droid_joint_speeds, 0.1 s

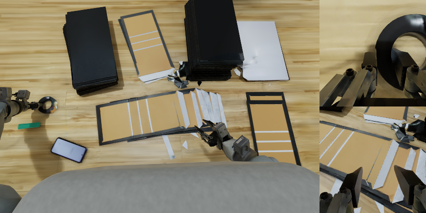R joints -119 54 30 119 11 -6 -14, 240 -183 208, 65 43 -63, 56 -83 1, 46. L joints 46 -41 -1 -30 -36 21 31, 412 639 21, 38 0 -93, -1 -100 0, 20. Camera 96 24 946, 30 -4 -95, -4 -100 3

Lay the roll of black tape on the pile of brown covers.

[0.00, 0.00, 0.00, 0.00, 0.00, 0.00, 0.00, 0.56, -0.07, -0.02, 0.02, 0.10, 0.05, -0.02, 0.07, 1.00]
